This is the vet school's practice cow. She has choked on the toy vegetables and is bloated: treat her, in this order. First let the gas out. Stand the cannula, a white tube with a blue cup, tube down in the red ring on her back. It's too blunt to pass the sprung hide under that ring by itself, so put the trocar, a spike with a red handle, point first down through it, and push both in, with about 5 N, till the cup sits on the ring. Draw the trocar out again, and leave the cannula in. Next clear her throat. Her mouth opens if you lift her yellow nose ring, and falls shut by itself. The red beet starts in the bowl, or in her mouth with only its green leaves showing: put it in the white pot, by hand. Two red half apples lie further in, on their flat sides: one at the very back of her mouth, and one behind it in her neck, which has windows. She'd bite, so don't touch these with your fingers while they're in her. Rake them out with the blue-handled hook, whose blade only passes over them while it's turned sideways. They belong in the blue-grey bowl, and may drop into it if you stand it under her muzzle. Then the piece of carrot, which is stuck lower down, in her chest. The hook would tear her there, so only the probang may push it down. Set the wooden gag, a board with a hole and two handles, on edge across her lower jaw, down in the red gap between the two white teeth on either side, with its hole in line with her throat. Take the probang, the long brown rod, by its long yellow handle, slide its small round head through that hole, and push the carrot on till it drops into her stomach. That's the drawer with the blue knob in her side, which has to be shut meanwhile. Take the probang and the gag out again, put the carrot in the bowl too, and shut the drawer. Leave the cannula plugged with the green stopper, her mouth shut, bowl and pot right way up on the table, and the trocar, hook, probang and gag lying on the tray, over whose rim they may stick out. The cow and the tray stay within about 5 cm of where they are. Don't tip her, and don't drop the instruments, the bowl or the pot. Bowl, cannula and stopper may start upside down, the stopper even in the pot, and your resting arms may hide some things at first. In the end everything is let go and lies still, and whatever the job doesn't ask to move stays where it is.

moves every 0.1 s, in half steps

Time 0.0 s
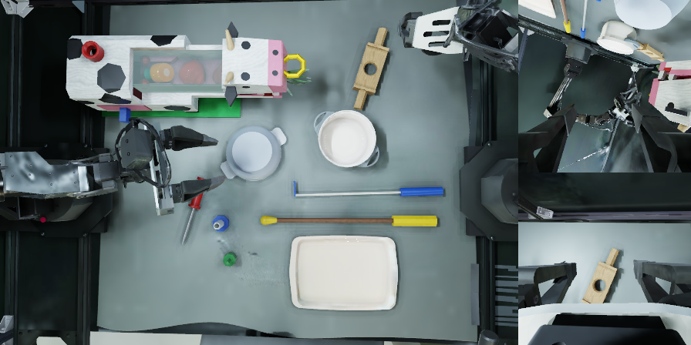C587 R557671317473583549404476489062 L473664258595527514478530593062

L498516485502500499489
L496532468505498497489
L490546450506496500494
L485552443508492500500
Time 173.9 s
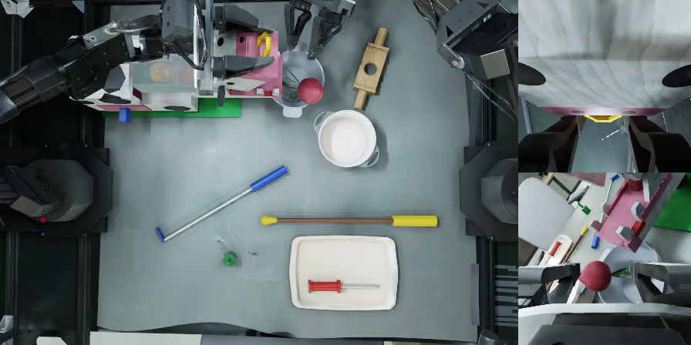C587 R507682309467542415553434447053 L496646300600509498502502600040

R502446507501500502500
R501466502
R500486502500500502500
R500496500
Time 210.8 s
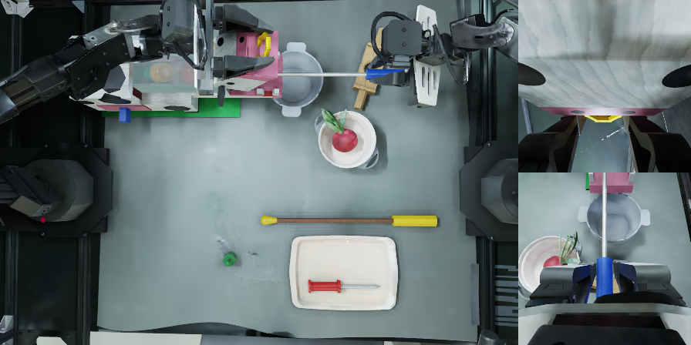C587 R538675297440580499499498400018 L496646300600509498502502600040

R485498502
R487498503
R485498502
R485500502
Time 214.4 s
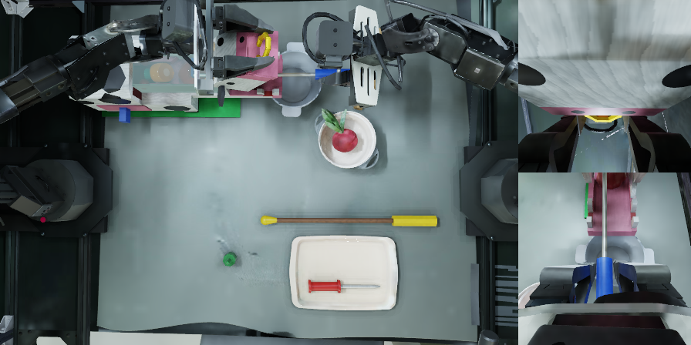C587 R515675297440580499499498400018 L496646300600509498502502600040

R483490502
R483490502
R483490504
R481490503
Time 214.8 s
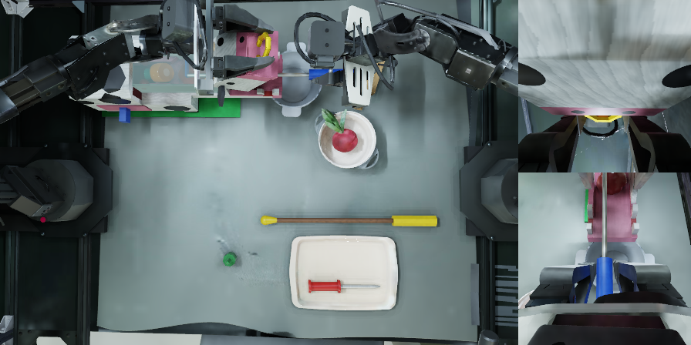C587 R512674297440580499499498400018 L496646300600509498502502600040

R481490503
R481490503
R483488502
R483490502
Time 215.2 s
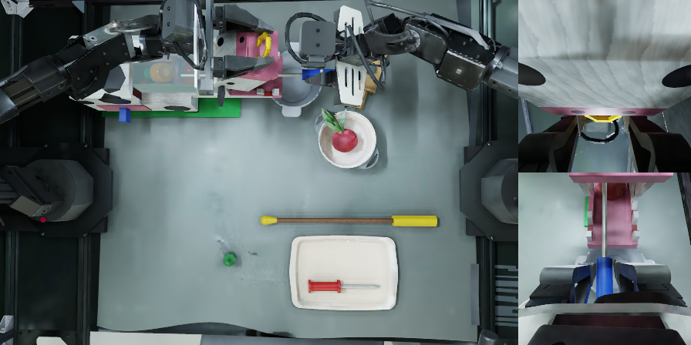C587 R509674297440580499499498400018 L496646300600509498502502600040

R484490504
R486492505
R485492502
R485492502
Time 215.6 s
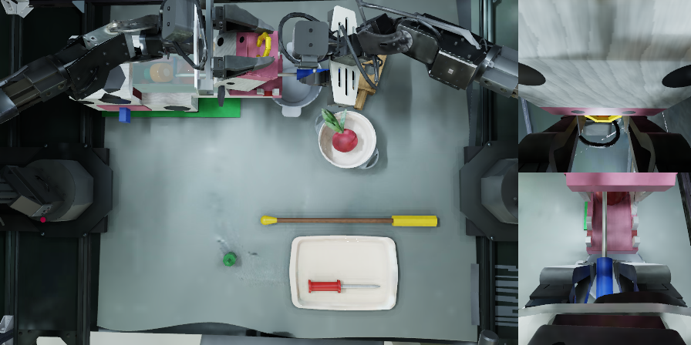C587 R507675297440580499499498400018 L496646300600509498502502600040

R492496500
R500500500
R504498501
R504498499
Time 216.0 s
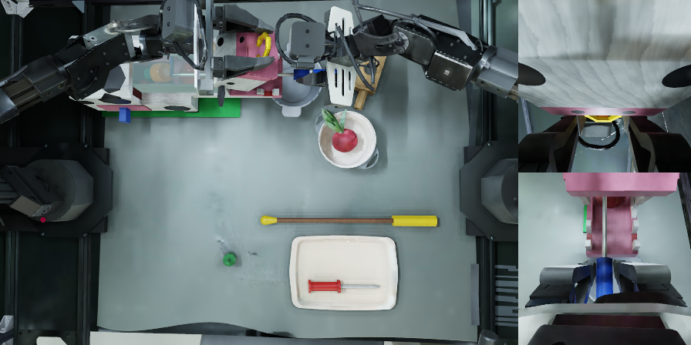C587 R506675297440580500498499400018 L496646300600509498502502600040

R504498499
R504498499
R504498499
R504498499
R506498500
R506498500
R504498499
R504498499
R504498499
R504498499
R504498499
R504498499
R504498499
R504496499
R504496499
R504496499
R504496499
R504494499
R502494500
R504496499
R504494501
R502494500
R504496501
R506502500496500499490
R510510502494500500490
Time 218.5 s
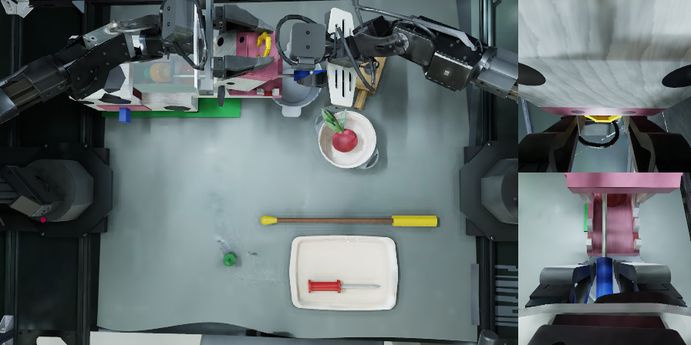C587 R506676297440580499499498400018 L496646300600509498502502600040

R505504505487500501490
R504500509483502502490
R502494509475502502490
R500488508466502504490
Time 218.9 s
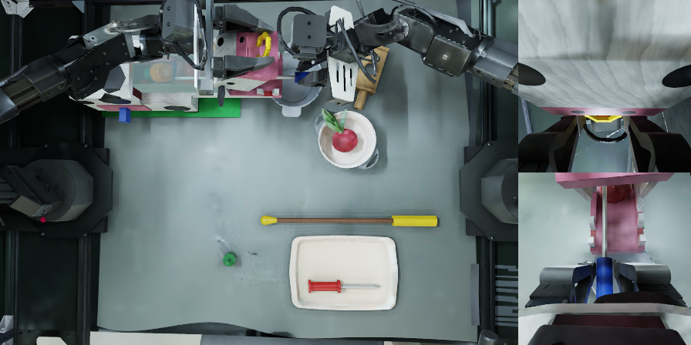C587 R506677297439579489499485401018 L496646300600509498502502600040

R500490508460502502490
R500490508458500504490
R500488508458500504490
R499488506458500504490
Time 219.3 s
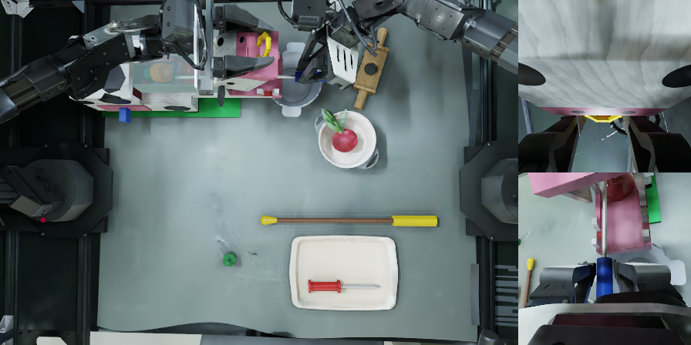C587 R506677297439573470499461408018 L496646300600509498502502600040

R498488508458500504490
R500486506458500504490
R502488507458500504490
R500486508458502504490
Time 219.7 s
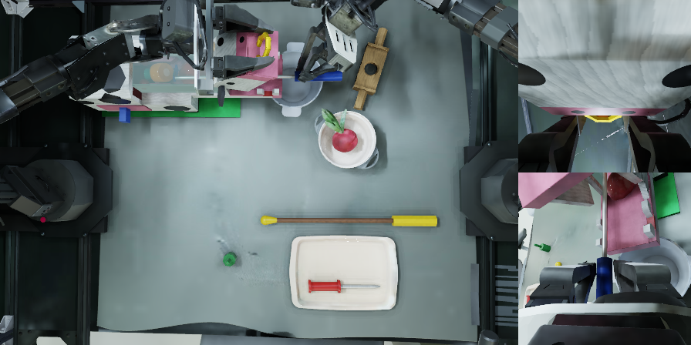C587 R506677297439563452499438421018 L496646300600509498502502600040

R500486510457502506490
R501486511457500506490
R502486509457500506490
R504484509458500504490
